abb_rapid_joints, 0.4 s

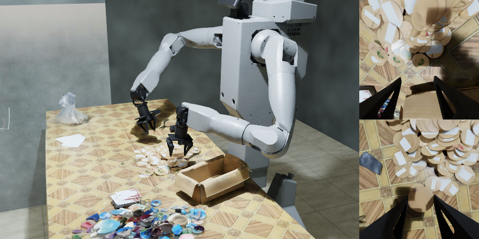R joints -75 -61 108 98 -11 2 61, 462 -265 90, -23 30 -93, 85 52 -4, 52. L joints 22 39 -52 -114 -51 54 87, 430 80 95, 12 -7 -99, -99 2 -12, 69. Camera 1023 1691 894, -33 -88 -34, -94 35 0
T_ROB_R: MoveAbsJ [-75.0,-61.4,108.4,97.6,-10.6,2.4,61.2], vmax, fine, tool0;
T_ROB_R: g_MoveTo 51.9;
T_ROB_L: MoveAbsJ [22.5,38.6,-52.0,-114.1,-50.7,53.9,87.5], vmax, fine, tool0;
T_ROB_L: g_MoveTo 68.6;

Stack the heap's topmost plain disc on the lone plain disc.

T_ROB_R: MoveAbsJ [-67.1,-61.3,101.4,91.5,-4.0,14.7,62.1], vmax, fine, tool0;
T_ROB_R: g_MoveTo 41.2;
T_ROB_L: MoveAbsJ [10.3,28.8,-41.1,-109.7,-64.9,53.7,91.0], vmax, fine, tool0;
T_ROB_L: g_MoveTo 72.0;
